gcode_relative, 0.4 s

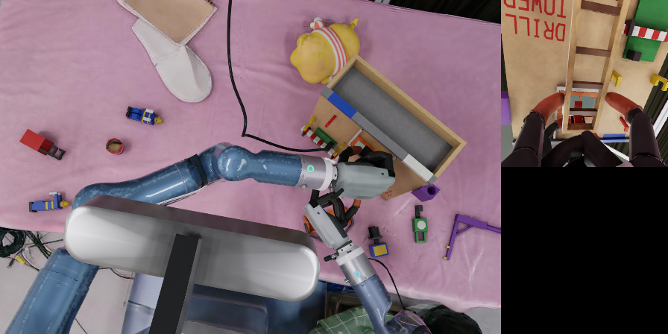R 408 -203 147, 93 -36 -1, 35 92 -16, 47, tips 29 97 122, 23 136 141, 4 69 73, -14 77 67, -32 79 67. L 456 -219 232, 77 -17 -61, -34 -92 -18, 27, tips -18 95 116, -2 120 149, 7 71 81, 25 77 72, 45 80 77. Camera 228 -36 1111, 18 4 -98, 20 -98 0

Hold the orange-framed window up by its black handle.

T1 G91 G1 X0.0 Y0.0 Z0.0 A0.0 B0.0 C0.0 S0.0
T2 G91 G1 X0.0 Y-0.5 Z6.9 A0.0 B0.0 C0.0 S0.0
